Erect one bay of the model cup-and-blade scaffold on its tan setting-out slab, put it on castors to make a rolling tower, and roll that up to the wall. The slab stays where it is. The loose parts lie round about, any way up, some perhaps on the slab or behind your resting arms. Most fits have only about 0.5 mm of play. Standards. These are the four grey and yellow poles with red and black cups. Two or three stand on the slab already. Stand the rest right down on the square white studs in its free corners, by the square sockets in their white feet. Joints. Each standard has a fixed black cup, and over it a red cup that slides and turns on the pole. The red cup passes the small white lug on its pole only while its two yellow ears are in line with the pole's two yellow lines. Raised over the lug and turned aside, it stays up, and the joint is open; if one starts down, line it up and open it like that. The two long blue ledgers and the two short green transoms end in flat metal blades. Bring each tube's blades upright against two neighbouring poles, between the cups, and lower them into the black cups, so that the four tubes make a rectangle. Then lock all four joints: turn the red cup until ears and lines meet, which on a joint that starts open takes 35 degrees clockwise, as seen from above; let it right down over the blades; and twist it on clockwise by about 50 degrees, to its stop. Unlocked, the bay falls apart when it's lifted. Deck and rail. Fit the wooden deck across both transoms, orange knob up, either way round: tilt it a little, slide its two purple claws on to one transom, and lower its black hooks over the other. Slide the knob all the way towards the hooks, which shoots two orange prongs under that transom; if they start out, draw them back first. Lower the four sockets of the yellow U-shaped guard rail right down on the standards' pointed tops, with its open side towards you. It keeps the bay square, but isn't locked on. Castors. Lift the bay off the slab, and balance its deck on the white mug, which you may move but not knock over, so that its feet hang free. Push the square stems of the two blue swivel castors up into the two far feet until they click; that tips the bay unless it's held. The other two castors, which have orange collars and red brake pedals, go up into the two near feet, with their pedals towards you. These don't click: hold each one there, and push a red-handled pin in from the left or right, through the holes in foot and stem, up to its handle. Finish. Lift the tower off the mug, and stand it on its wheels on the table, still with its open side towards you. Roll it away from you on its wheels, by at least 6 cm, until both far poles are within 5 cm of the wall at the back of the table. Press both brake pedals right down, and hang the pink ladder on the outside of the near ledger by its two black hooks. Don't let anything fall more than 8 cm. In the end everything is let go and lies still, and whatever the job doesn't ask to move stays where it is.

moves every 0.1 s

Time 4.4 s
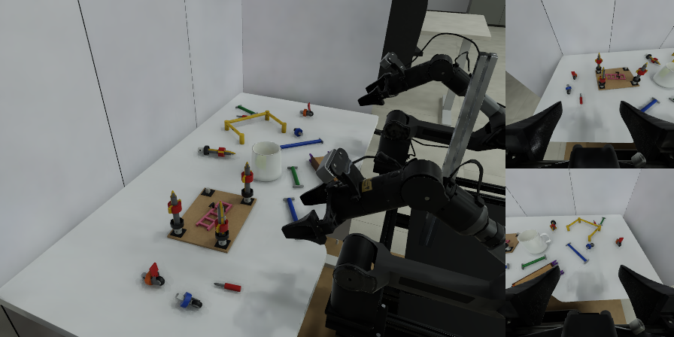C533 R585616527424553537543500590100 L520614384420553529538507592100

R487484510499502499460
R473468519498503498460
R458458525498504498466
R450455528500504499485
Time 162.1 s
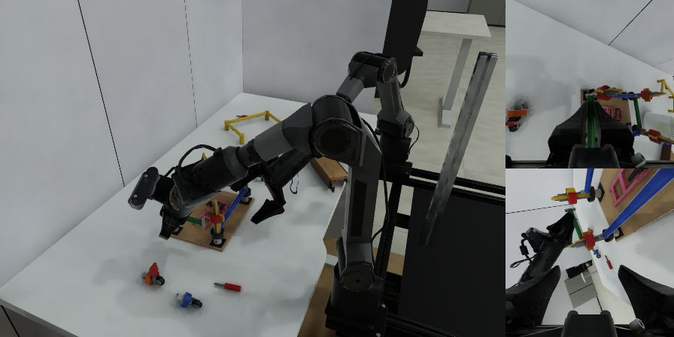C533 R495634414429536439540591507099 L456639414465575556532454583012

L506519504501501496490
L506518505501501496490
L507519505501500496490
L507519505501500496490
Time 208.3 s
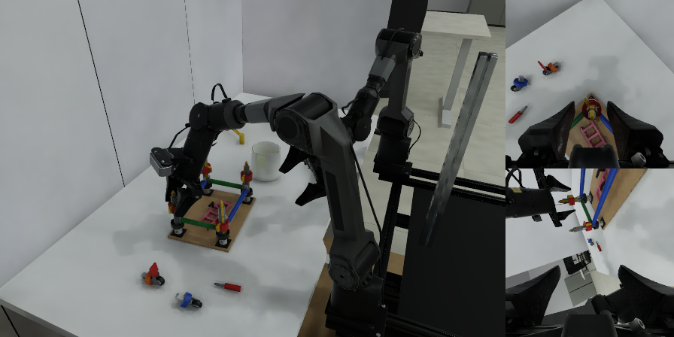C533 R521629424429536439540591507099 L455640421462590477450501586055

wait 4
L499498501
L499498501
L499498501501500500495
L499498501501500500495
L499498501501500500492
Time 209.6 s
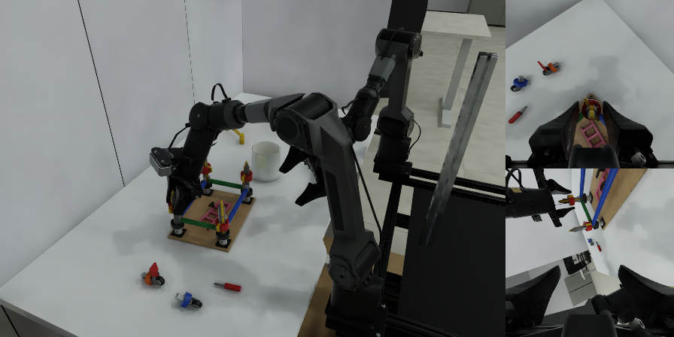C533 R521629424429536439540591507099 L455640422462589477450501586038

L499498500501499500492
L500500500500500500492
L500500500500500500492
L500500500500500500492
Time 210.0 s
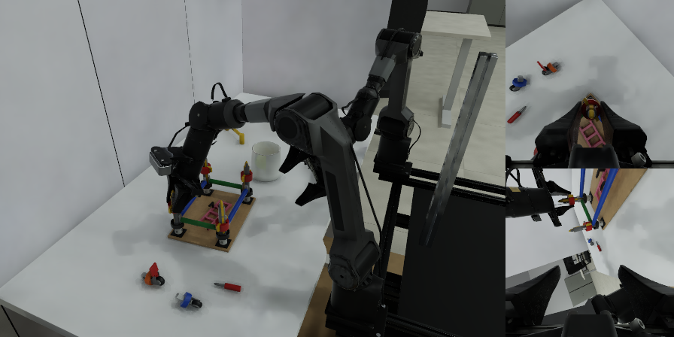C533 R521629424429536439540591507099 L455640422462590478450500586031

L500500499500500500495
L500500500500500500495
L500500500500507500506
L500500500499513500500
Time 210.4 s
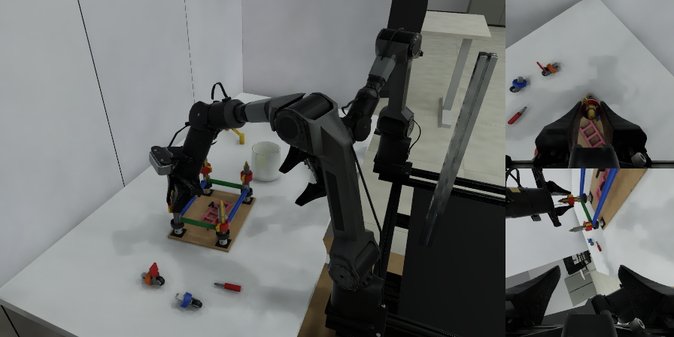C533 R521629424429536439540591507099 L455639422461590479452500588031

L500501500499519500500
L500502501499521500500
L500502501499521500500
L500502501499521500500
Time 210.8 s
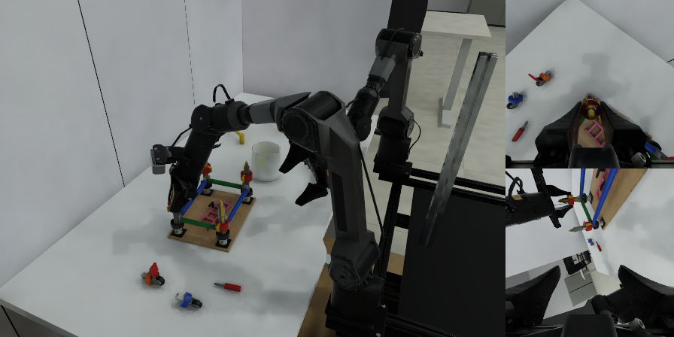C533 R521629424429536439540591507099 L454639422458590487473500596031

L500502501499522501500
L500502501499522501500
L500502501499522501500
L500502501499522500500
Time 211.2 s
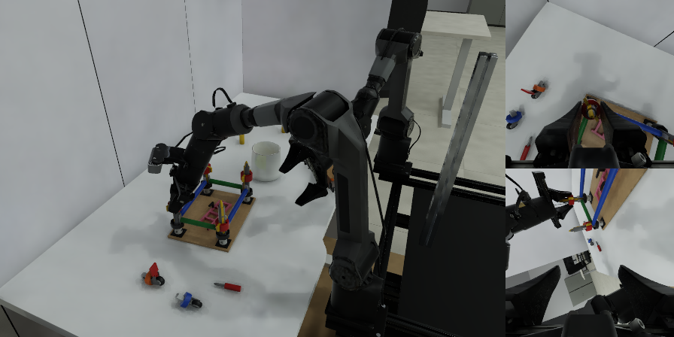C533 R521629424429536439540591507099 L455639422456590498496501600031

L500504500500515500500
L500507500500508501500
L501510500
L500510500
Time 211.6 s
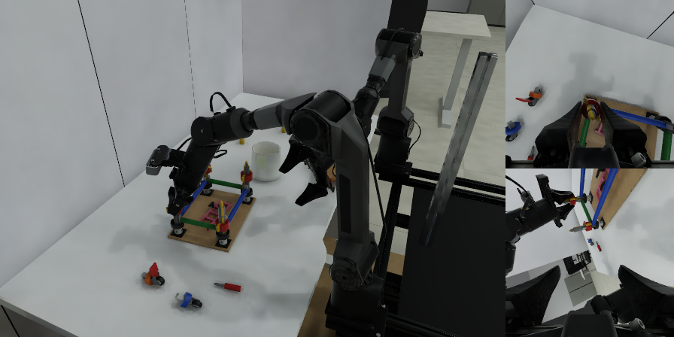C533 R521629424429536439540591507099 L455641422456590502505500600031

L500509499
L500507499
L500505499
L500505499
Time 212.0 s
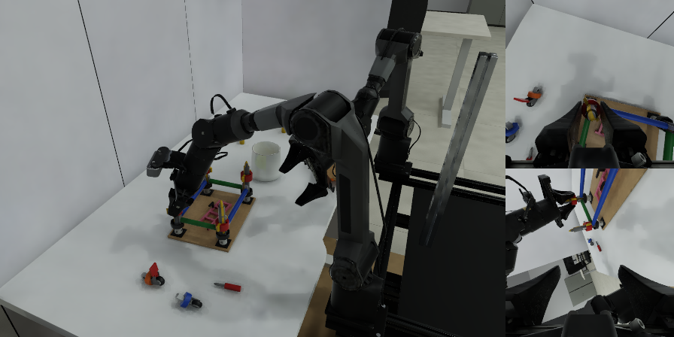C533 R521629424429536439540591507099 L455642422456590503506500600031

L500505499
L500505499
L500504499
L500503499
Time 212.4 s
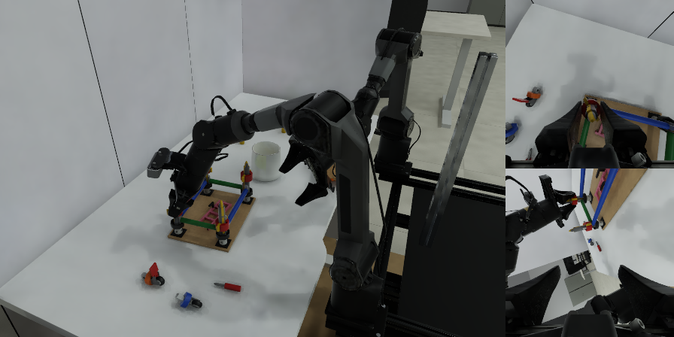C533 R521629424429536439540591507099 L455642422455589503506500600031

L500502500
hold
hold
hold
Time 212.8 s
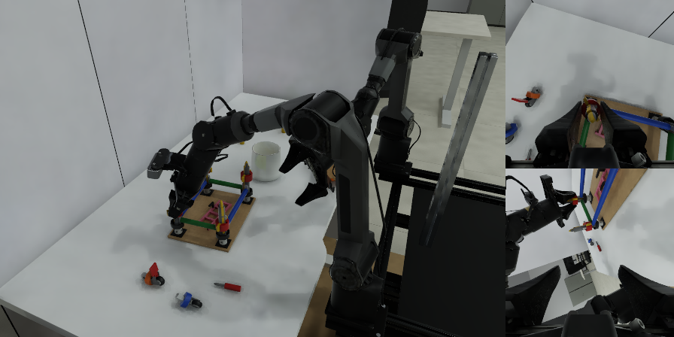C533 R521629424429536439540591507099 L455643422455589503506500600031

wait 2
L500502500
L500504501
L500503501500508500500
L500502501500516500500
L500500502500522500500
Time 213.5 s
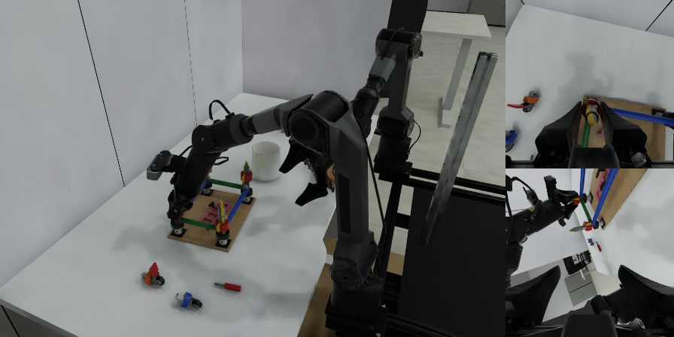C533 R521629424429536439540591507099 L455645423456590505513501599031

L500498502500524500500
L501495502500525501500
L501495502501525501500
L501495502500525501500
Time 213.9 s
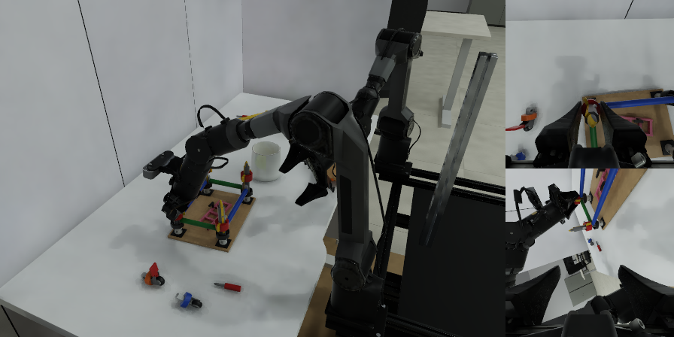C533 R521629424429536439540591507099 L455645423460590517542501591031

L501495502500525501500
L501495502500525501500
L502495503500525501500
L501495503500525501500
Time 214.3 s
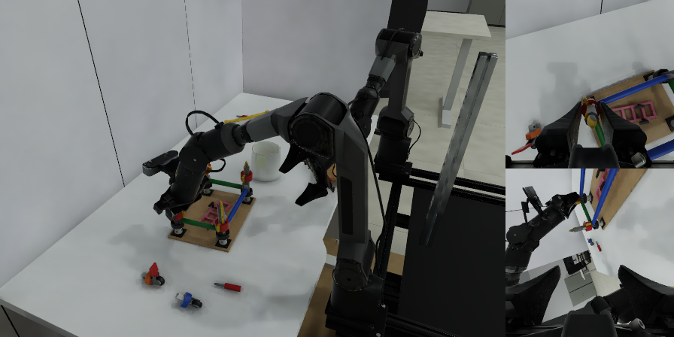C533 R521629424429536439540591507099 L455645423466590527565502576031

L501495503500525500500
L501496503500526500500
L501496503500526500500
L501496503501518500500
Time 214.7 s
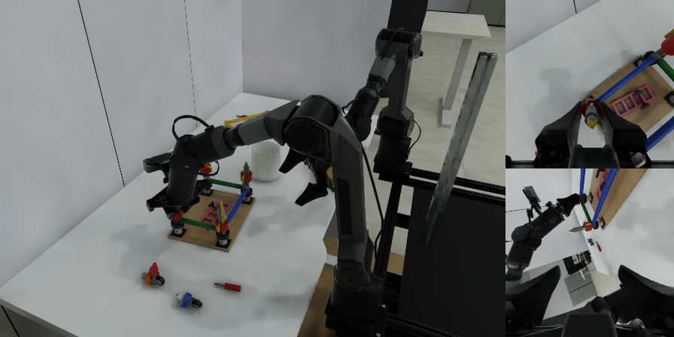C533 R521629424429536439540591507099 L456645423475591534583502555031

L500496503501510500500
L500496503502503500500
L500496503
L500496503
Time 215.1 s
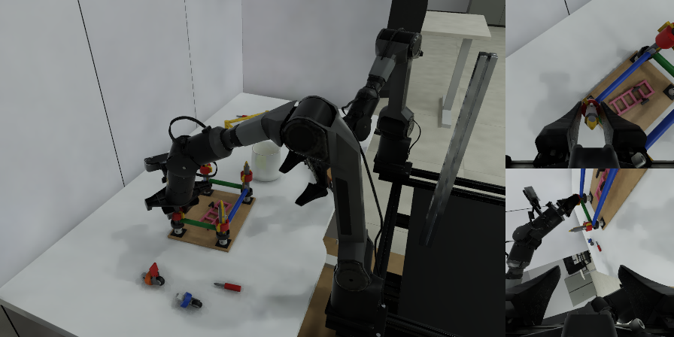C533 R521629424429536439540591507099 L456645423477591535586502551031

L500496503
L500496503
L500496502
L500497503
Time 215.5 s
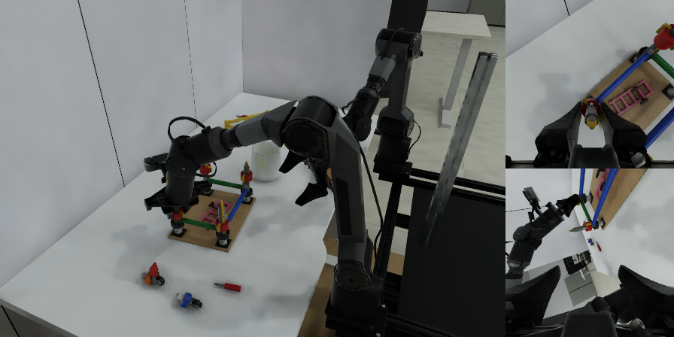C533 R521629424429536439540591507099 L456645423477590536586501551031

L500497502
L499498501
L499498501
L500498501
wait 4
L500499501500500500526
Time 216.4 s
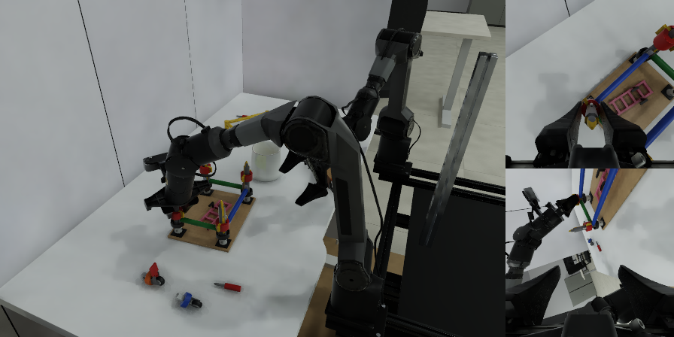C533 R521629424429536439540591507099 L455644423477590536586501551036

L500499501500500500526
L500500501500500500515
hold
L501502499
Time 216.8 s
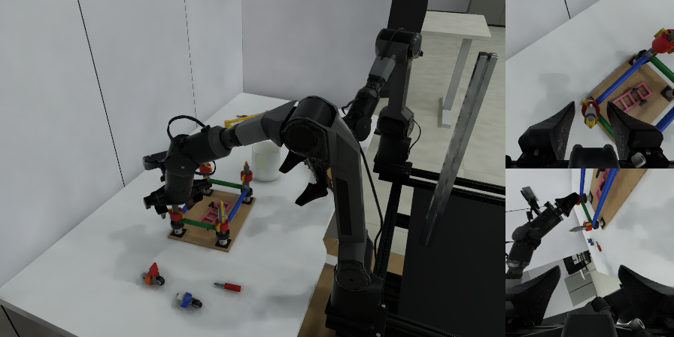C533 R521629424429536439540591507099 L455644423477590537586501551055

L501501499
L501502499
L501501499497494497500
L502501499495489494500
L501501498493484493500
L500502496492482492500
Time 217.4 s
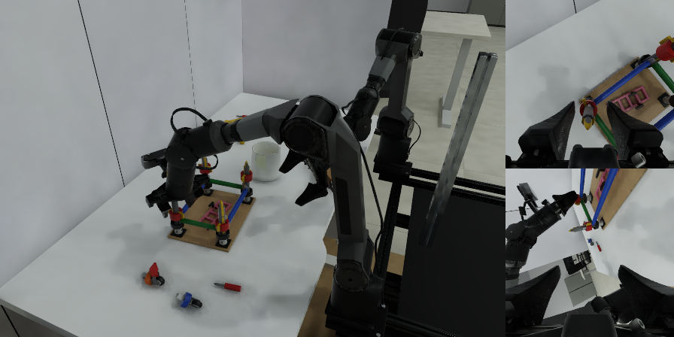C533 R521629424429536439540591507099 L456643424477593530579499561055

L500504495492481492500
L500505495492481491500
L500506495491482491500
L500505495491482491500
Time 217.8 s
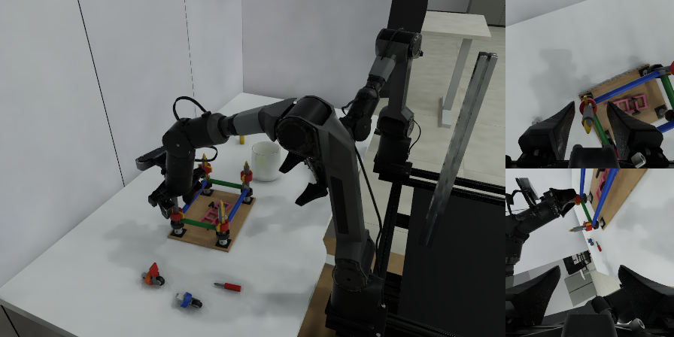C533 R521629424429536439540591507099 L456643424481596519564498577055

L501505494491482492500
L501504494491481492500
L500504495493487494500
L500504496495493497500
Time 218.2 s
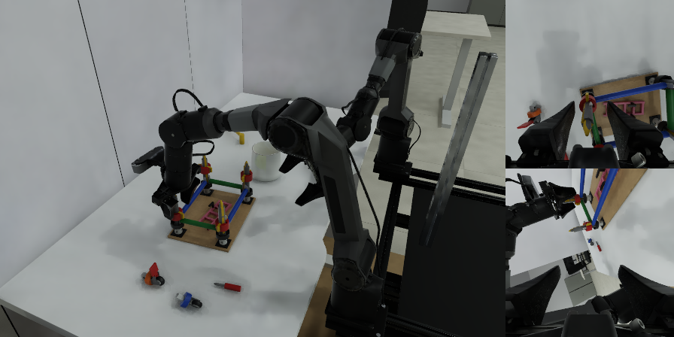C533 R521629424429536439540591507099 L456643423486599509549499587055

L499505496497498499500
L499504497
L499504497
L498504497
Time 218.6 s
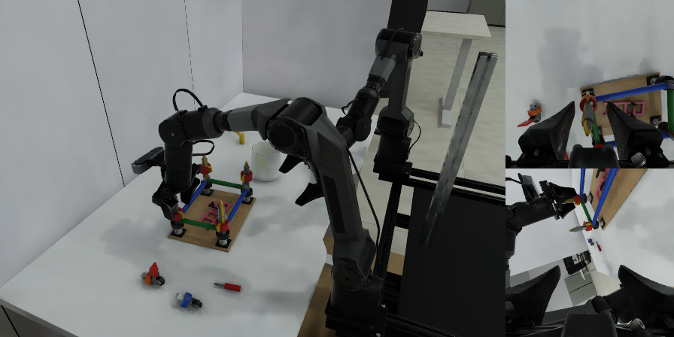C533 R521629424429536439540591507099 L456643423486599508548500588055

L499504497
L499503498
hold
hold
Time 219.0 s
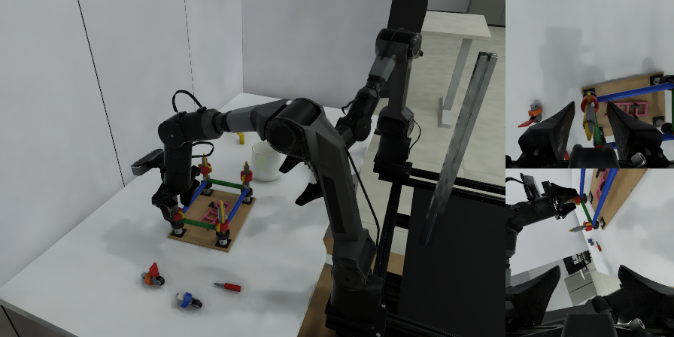C533 R521629424429536439540591507099 L456644422486599506549501587055

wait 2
L498502499500497499500
L497505499500493498500
L497504499500494499500
L498502499500496499495
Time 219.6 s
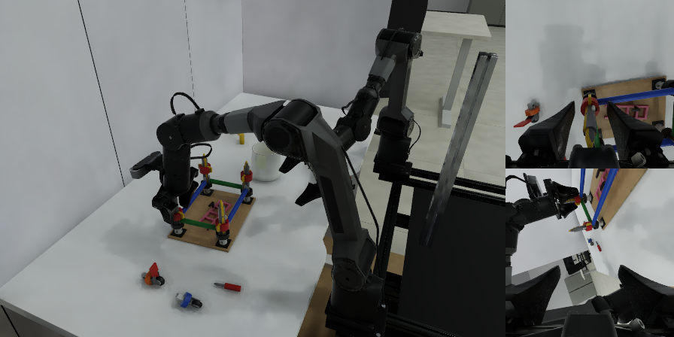C533 R521629424429536439540591507099 L456645423487599506544501590054

L499500499500498500495
L499499499500499500492
L499499499500500500492
L500499499500500500492
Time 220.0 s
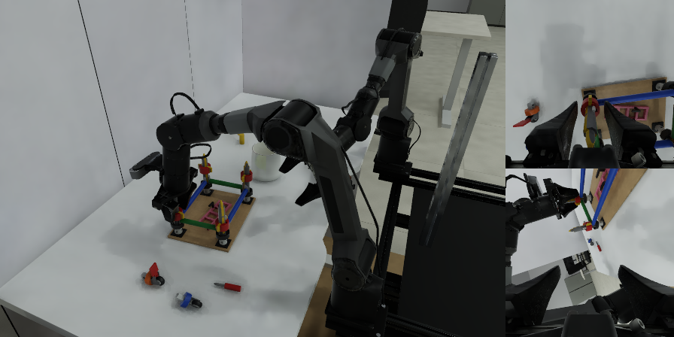C533 R521629424429536439540591507099 L455645423487599506543501590044

L500499499500500500492
L499499499500500500492
L500499499500500500492
L500500500500500500492
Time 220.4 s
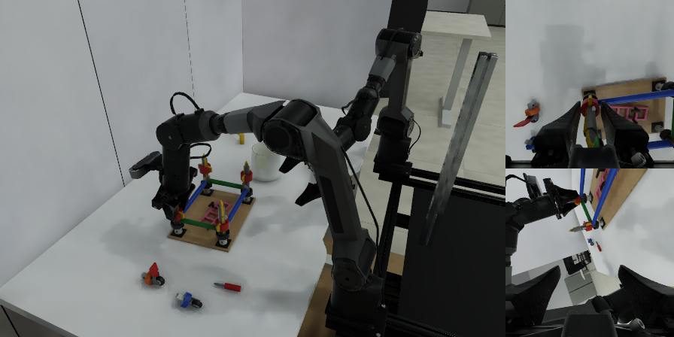C533 R521629424429536439540591507099 L455645423487599506543501590032

L500500500500500500492
L500500500500500500492
L500500500500500500495
L500500500500500500495
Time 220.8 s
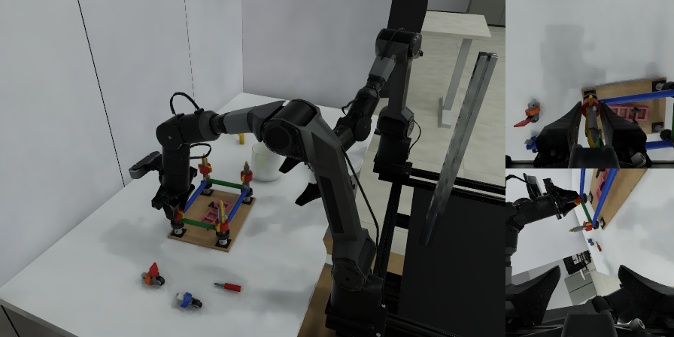C533 R521629424429536439540591507099 L455645423487599506543501590030

L500500500500500500506
L500501500
L500501500500502500500
L500501500500504500500
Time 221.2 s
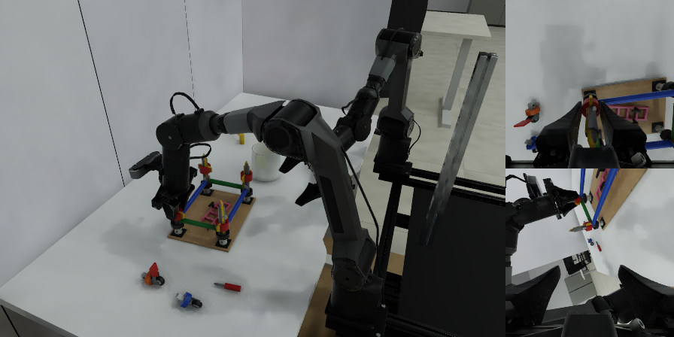C533 R521629424429536439540591507099 L455645423487599506543501590030

L500501500500504500500
hold
hold
hold
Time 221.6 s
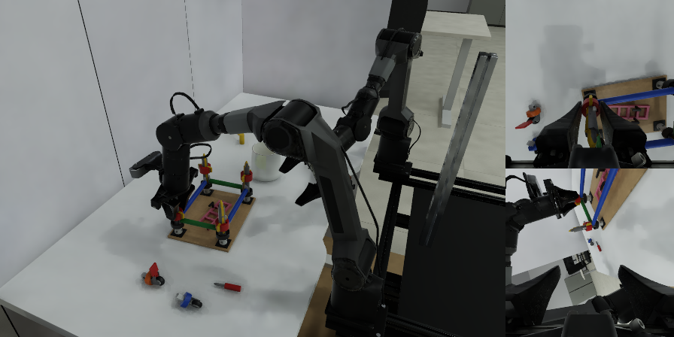C533 R521629424429536439540591507099 L455645423487599506546501589030

hold
hold
hold
R509496508 L501501499500500499526
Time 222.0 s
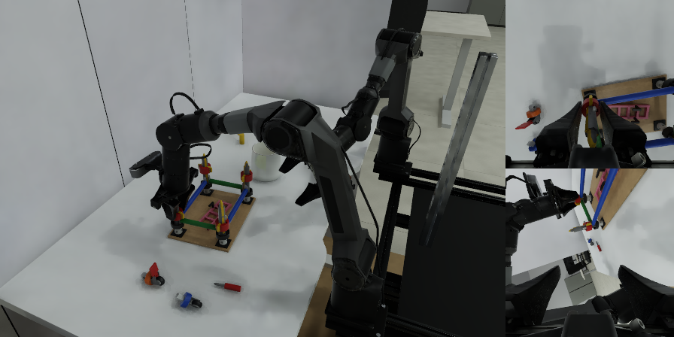C533 R522629425429536439540591507099 L455645422487599506547501588035

R518492516 L501501499500499499526
R523490520501500499500 L513495493500499500515
R523489520 L525488488
R518492515 L526486488
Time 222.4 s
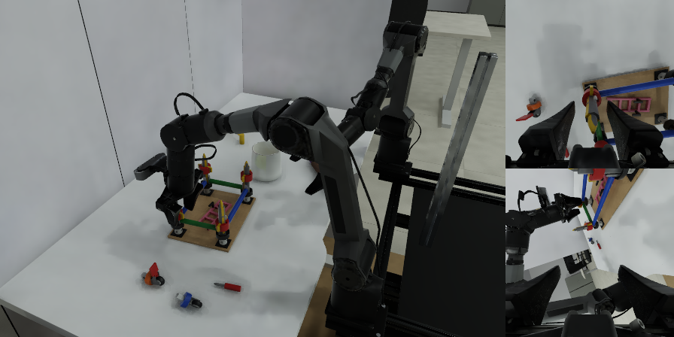C533 R528624431429535439540592507099 L460644419488599505547501588055

R511498508 L521476501
R505502503 L518469512
R502503500 L518467517
R502503500 L521474526501500502500
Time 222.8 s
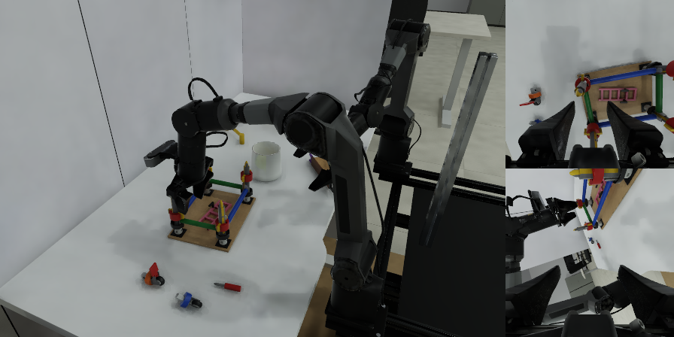C533 R530624432429535439540592507099 L465637422488599506546500589055

R502502500 L522483532502500503500
R502502500 L523490537502500504500
R501502500 L517493528502499503500
L517494528502499503500
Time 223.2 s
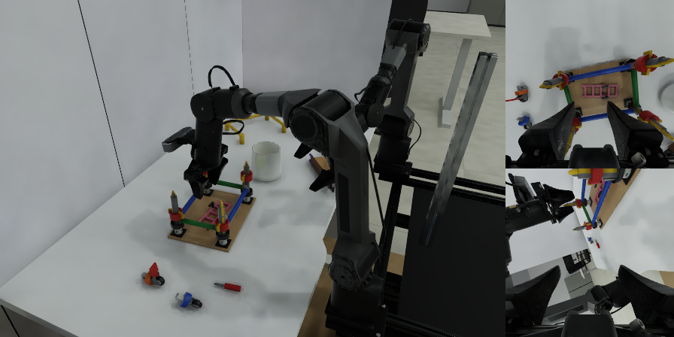C533 R530624432429536439540591508099 L473634432487599506547501588055

L518494531502499504500
L521494537502499505500
L515494530503499504500
L514495532503499504500
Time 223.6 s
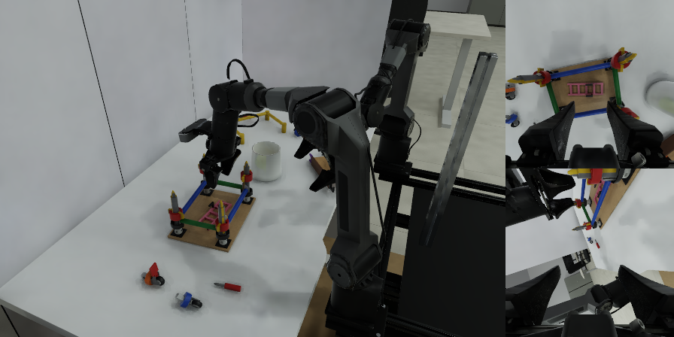C533 R530624432429536439540591508099 L480634442485599506547501588055

L516496535503499504500
L520497540503499504500
L515498531502499503500
L515505524502499503500
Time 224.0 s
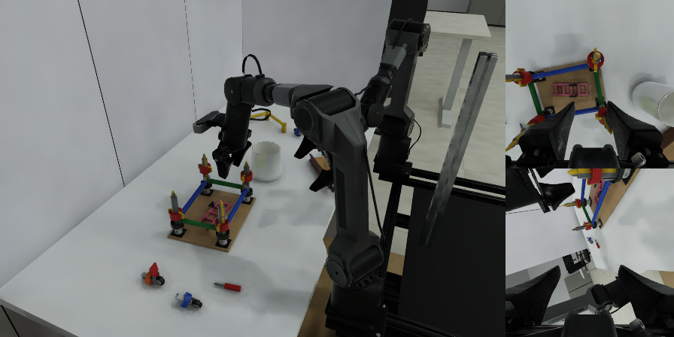C533 R530624432429536439540591508099 L486634452483598507547501588055

L514511518502499503500
L515514516502499503500
L513514512
L512511506
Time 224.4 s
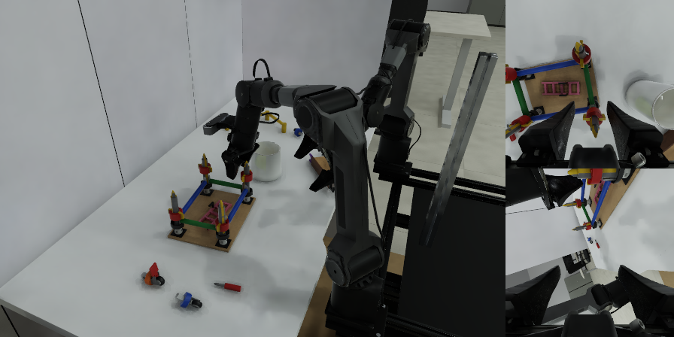C533 R530624432429536439540591508099 L490638456481598508547502589055

L511508501
L510505498
L509501498
L508498499
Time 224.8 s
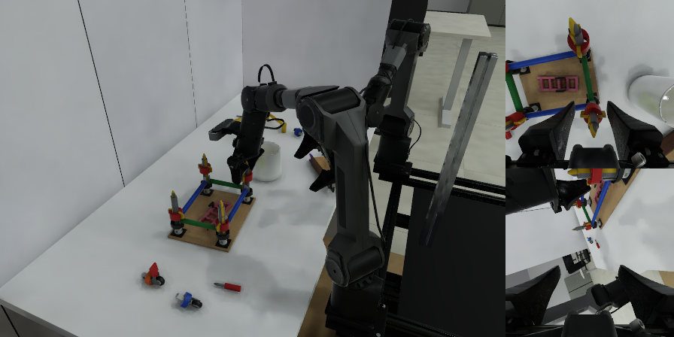C533 R530624432429536439540591508099 L494641454482598507546503589055

L508498500
L508499499
L506499500
L504497501
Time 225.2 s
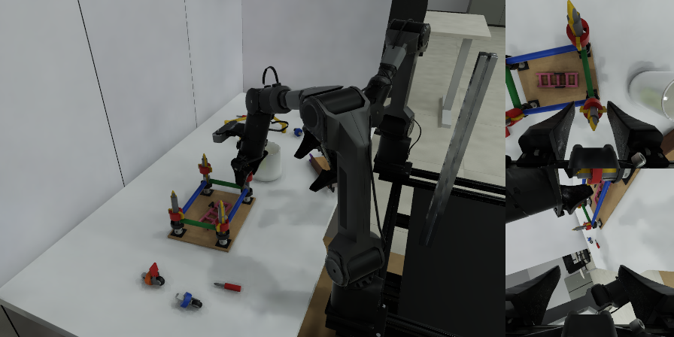C533 R530624432429536439540591508099 L496641453482598507546503589055

L502496502
L501496503
L501496503
L501497503
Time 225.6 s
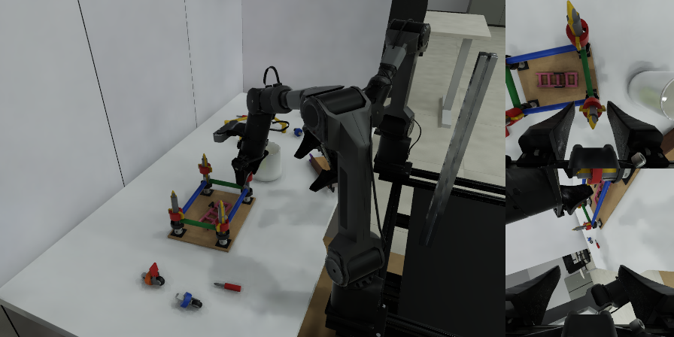C533 R530624432429536439540591508099 L496641453481598508546502589055

L501497502
L500498501
hold
hold
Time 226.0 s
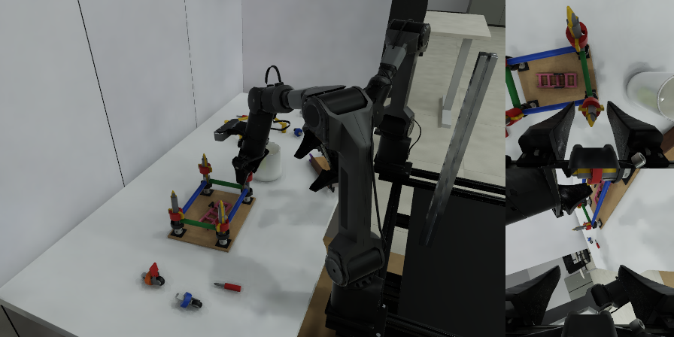C533 R530624432429536439540591508099 L496640454480598509546502589055

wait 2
L500500500500500499500
L500501500501499498500
L500501500501499498495
L500501500501499498495
L500500500501499499492
L500500500500499499492
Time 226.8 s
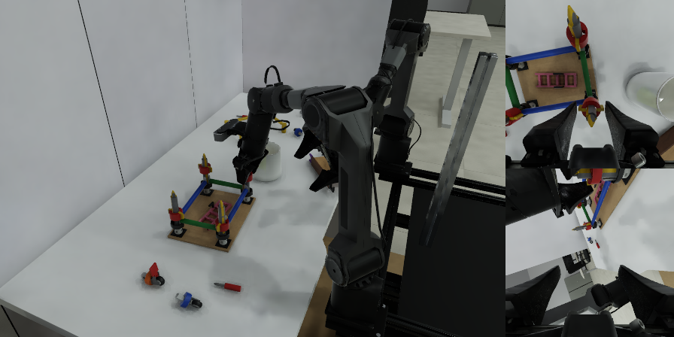C533 R530624432429536439540591508099 L496640454480598509546501589047

L500500500500500499492
L500500500500500500492
L500500500500500500492
L500500500500500500492
